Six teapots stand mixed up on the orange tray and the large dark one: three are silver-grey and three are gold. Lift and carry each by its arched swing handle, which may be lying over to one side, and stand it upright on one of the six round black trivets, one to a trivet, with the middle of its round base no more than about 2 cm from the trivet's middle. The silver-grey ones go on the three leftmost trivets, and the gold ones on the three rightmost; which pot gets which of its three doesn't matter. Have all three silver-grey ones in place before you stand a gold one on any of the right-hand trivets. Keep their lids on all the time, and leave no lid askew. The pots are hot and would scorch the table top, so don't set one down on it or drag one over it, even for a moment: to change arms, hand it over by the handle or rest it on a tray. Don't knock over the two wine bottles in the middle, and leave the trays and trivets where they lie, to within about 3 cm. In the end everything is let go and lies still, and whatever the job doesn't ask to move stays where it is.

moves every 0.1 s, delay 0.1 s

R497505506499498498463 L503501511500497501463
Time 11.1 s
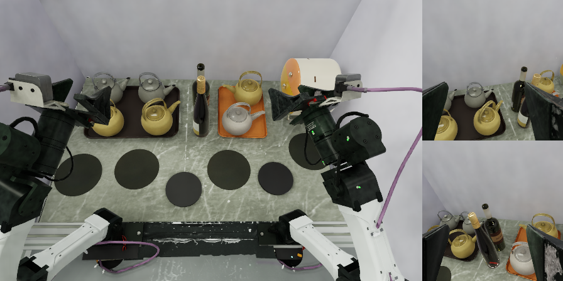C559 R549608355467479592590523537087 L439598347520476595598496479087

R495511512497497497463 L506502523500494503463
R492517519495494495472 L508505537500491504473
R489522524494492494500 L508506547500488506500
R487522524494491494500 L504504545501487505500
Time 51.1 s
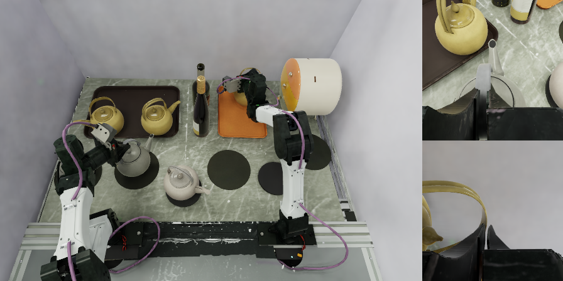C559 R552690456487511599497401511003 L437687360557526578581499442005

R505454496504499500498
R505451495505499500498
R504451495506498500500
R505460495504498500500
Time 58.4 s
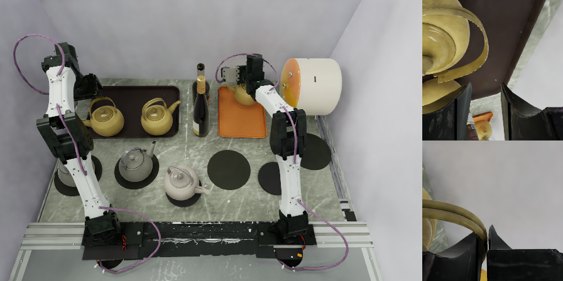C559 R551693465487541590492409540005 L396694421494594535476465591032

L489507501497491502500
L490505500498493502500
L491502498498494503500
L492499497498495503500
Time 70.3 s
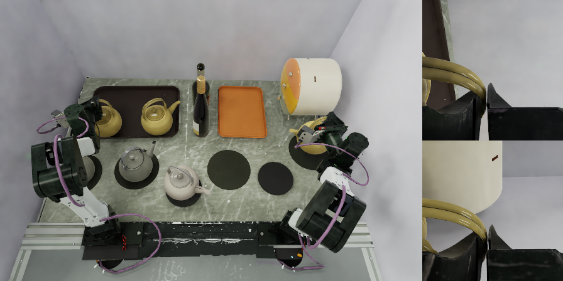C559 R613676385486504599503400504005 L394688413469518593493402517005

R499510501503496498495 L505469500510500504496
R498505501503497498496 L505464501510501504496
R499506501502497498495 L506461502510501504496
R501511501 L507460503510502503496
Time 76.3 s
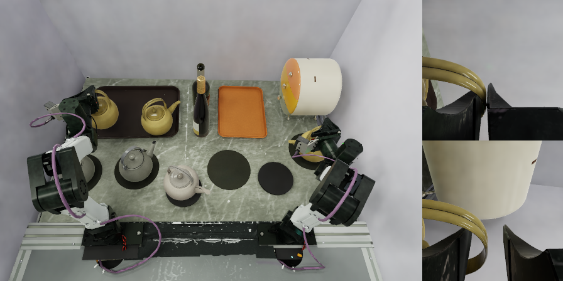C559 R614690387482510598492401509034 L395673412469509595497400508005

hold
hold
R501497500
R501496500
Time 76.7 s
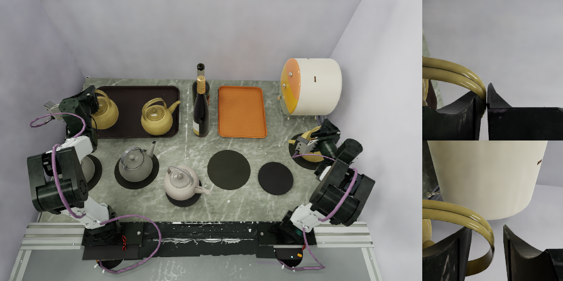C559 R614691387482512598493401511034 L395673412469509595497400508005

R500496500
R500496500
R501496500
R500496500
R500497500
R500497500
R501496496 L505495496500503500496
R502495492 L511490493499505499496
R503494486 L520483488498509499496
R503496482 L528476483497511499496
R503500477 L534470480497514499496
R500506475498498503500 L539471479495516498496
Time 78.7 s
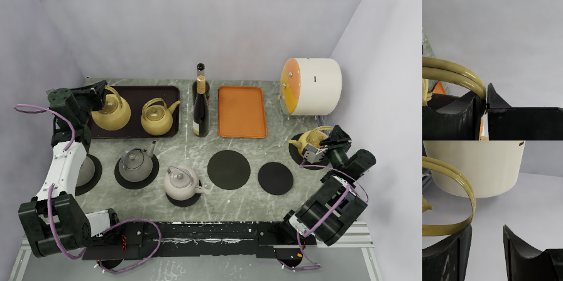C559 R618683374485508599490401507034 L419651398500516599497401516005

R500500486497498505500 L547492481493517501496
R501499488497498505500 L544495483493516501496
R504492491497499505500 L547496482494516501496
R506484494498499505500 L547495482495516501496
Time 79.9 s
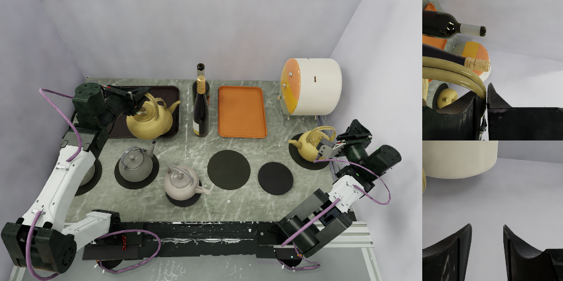C559 R624666370490508599493401508034 L460644383540522589506403522005

R506486498498501507500 L540503483499508501496
R505488498498501507500 L537505485499507501496
R506489498498501506500 L539506485499507501496
R506490498499501506500 L539508487499506500496
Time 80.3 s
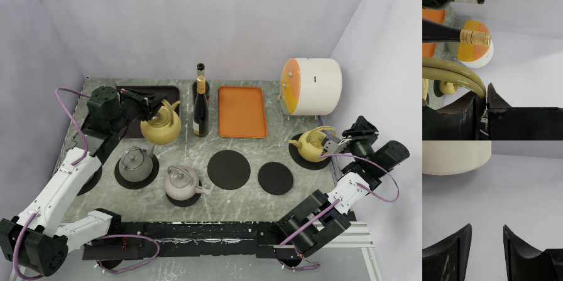C559 R626661370490509599495400509034 L473644377549522584509402520005

R506491498499501505500 L537509489498505500496
R504495499499500505500 L540511491498505500496
R503497499499500504500 L541513494499504500496
R502500499499500504500 L540514497499504500496
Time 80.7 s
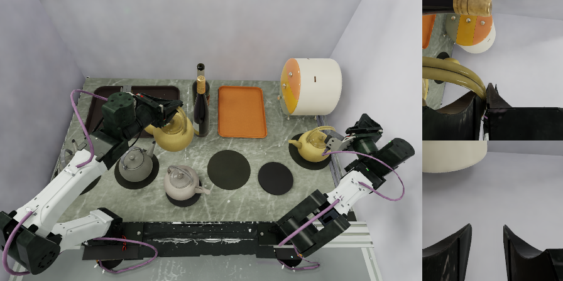C559 R627659369491509599496400509034 L485645371555523580512403520005

R502501499499500504500 L542513497500504500496
R502500499499500504500 L542512497500503499496
R502500499499500504500 L541511497500503499496
R502500499500500503500 L543510497500503499496
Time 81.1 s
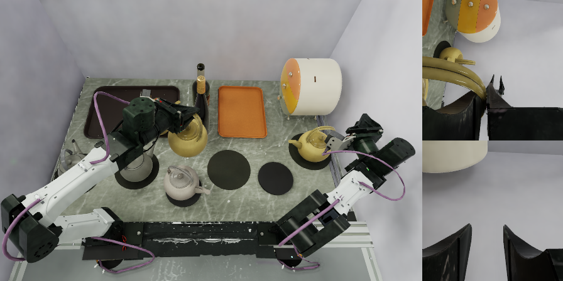C559 R627659369491509599498400509034 L499649368560525576514403520005

L543509497501503498496
L541505498502503498496
L544503497502503497496
L544502497502503497496
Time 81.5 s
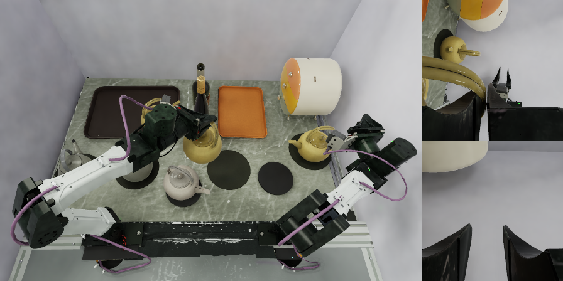C559 R627659369491509599500400509034 L511654365564527572517404521005

L543501498502503497496
L545503497502503497496
L545506497502503497496
L543506497502503497496
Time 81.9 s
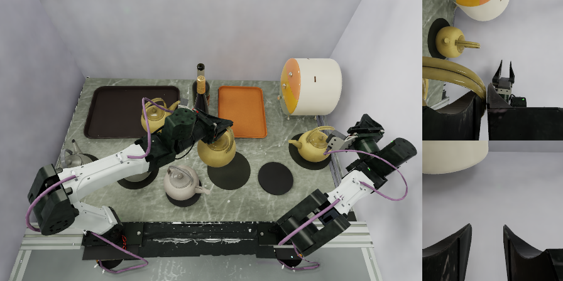C559 R627659369491509599500400509034 L524656362568526569518403519005

L545507496501504497496
L545507496501504497496
L543505497501503497496
L545507495501503497496
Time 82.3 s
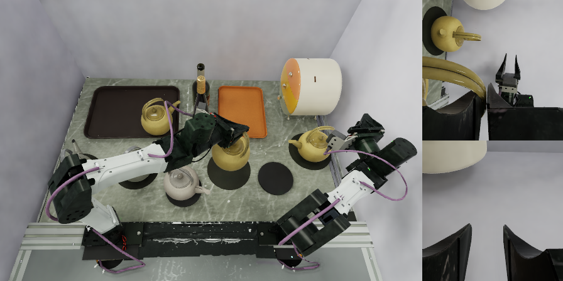C559 R627659369491509599500400509034 L537660360571526565519403518005

L545509494501504497496
L543509495501503497496
L544511495501504498496
L544513495501504498496
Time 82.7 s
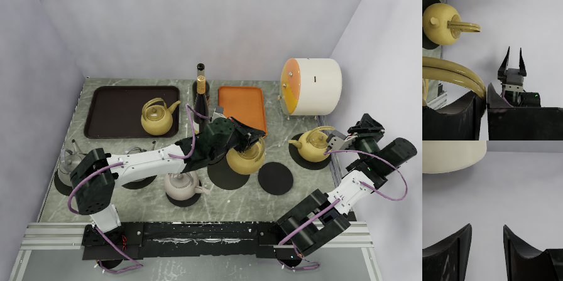C559 R627659369491509599500400509034 L550664358574526562519403517005

L543511495501503498496
L543514494501504497496
L544516493501504498496
L541516493501504498496
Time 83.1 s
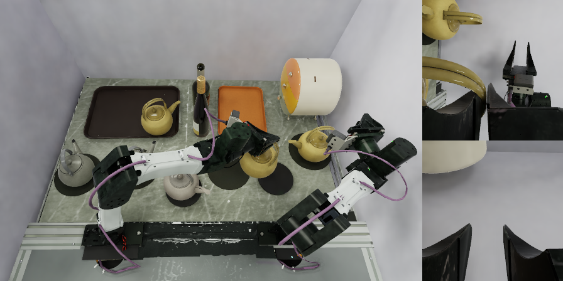C559 R627659369491509599500400509034 L563669356577525558520403516005

L540517494501503498496
L535518493501503498496
L531515495501503498496
L525515496501502498496
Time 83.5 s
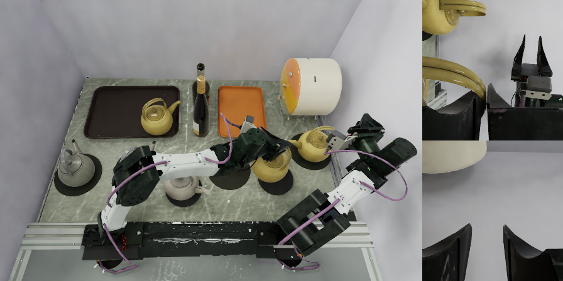C559 R627659369491509599500400509034 L573675354579525555520403515005

L521513497
L517511497501502498496
L515509497
L512506497
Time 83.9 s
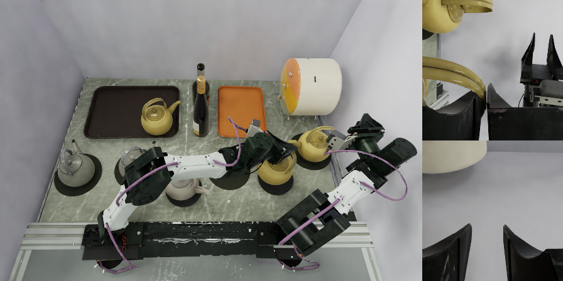C559 R627659369491509599500400509034 L578679354580525555521403515005

L510506497
L509507496
L509508496
L509510496
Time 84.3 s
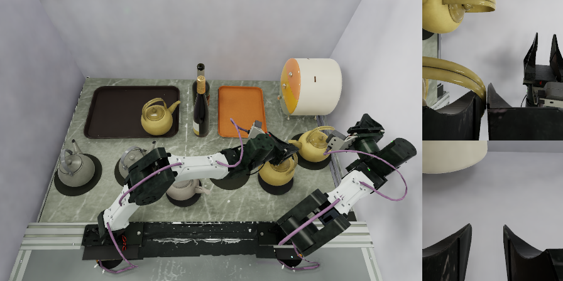C559 R627659369491509599500400509034 L579680354580525554520403515005

L508509497
L506507497
L505503498
L505501498
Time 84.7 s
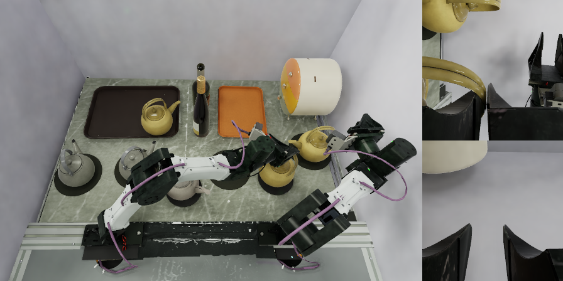C559 R627659369491509599500400509034 L580682353580525554520403515005

L505502497
L504502498
L504502498
L503502498
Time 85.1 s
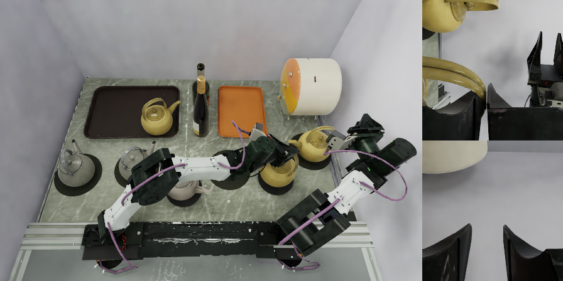C559 R627659369491509599500400509034 L581683353581524554519403514005

hold
hold
L500497501
L500498501
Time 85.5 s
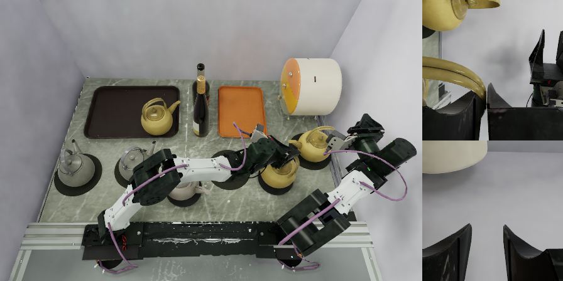C559 R627659369491509599500400509034 L581683353581524554519403514005

hold
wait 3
L500505499
L502509498
L502513497
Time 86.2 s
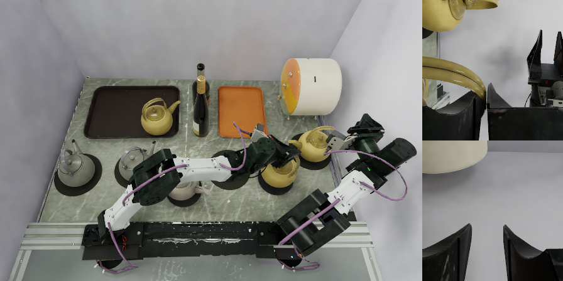C559 R627659369491509599500400509034 L581683353581523554518403514005

L502516497
L501518496
L500517497
L499517498
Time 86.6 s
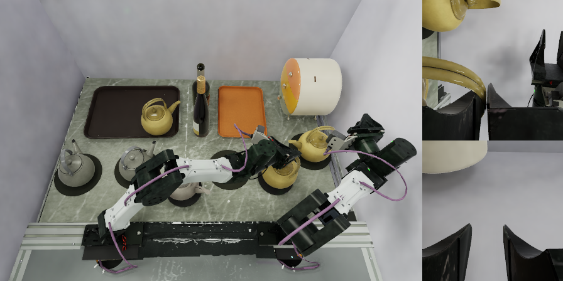C559 R627659369491509599500400509034 L583684352581522554518402513005

L498518498
L497520498
L497521498498500503496
L496520498498501503496
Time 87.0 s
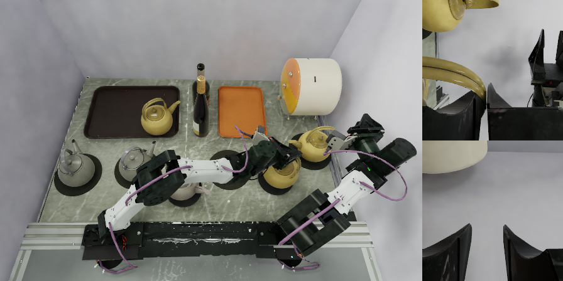C559 R627659369491509599500400509034 L583685352581521554516402513005

L496520497498501503496
L496519497498501503496
L496519498498500503496
L496519497498500503527
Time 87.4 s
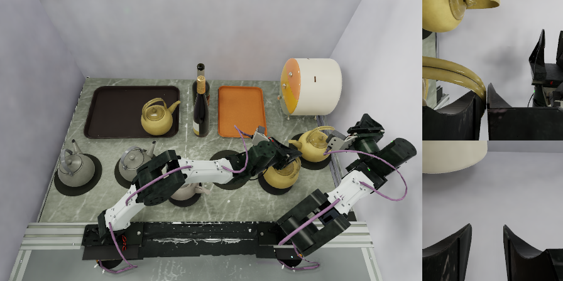C559 R627659369491509599500400509034 L583685352581520554516402513005

L497518498498501503527
L498512498499501503524
L498514498499501504500
L497518498498501506500
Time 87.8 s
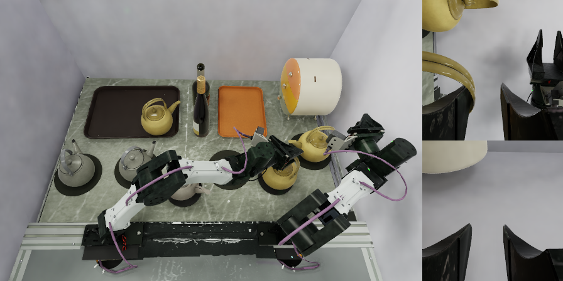C559 R627659369491509599500400509034 L583685352582518554513402513031

L498517498498501506500
L498516499498500506500
L498513499499500506500
L498511499499500505500
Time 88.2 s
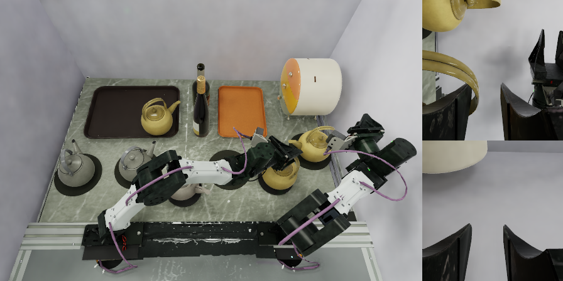C559 R627659369491509599500400509034 L582686352582520554515402514031

L495508497499500504500
L492504495
L488500492
L486490489
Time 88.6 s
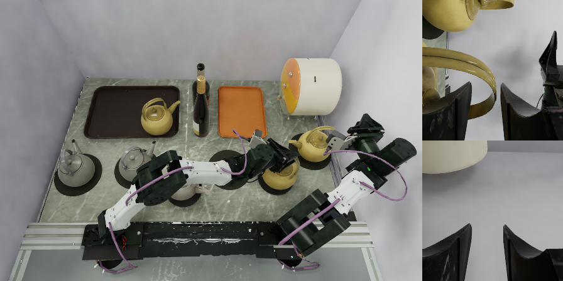C559 R627659369491509599500400509034 L581691352581524554518403515032

L481485485
L478485483
L478485483
L479485484
